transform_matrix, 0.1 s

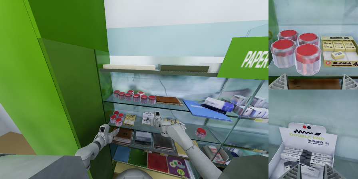R 407 -183 89, 83 2 -56, 4 -100 2, 33. L 279 193 101, 89 -18 -42, -20 -98 0, 79. Base. Camera -232 25 675, 93 -1 -36, -1 -100 2
right matrix: 0.559 0.038 0.828 0.407 0.038 -0.999 0.020 -0.183 0.828 0.021 -0.560 0.089; gripper: 0.033
left matrix: 0.409 -0.202 0.890 0.279 -0.087 -0.979 -0.183 0.193 0.908 -0.002 -0.419 0.101; gripper: 0.079
base: 0.000 0.000 0.000

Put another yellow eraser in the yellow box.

right matrix: 0.560 0.018 0.828 0.404 0.031 -1.000 0.000 -0.212 0.828 0.026 -0.561 0.090; gripper: 0.032
left matrix: 0.411 -0.203 0.889 0.279 -0.087 -0.979 -0.184 0.193 0.907 -0.002 -0.420 0.101; gripper: 0.078
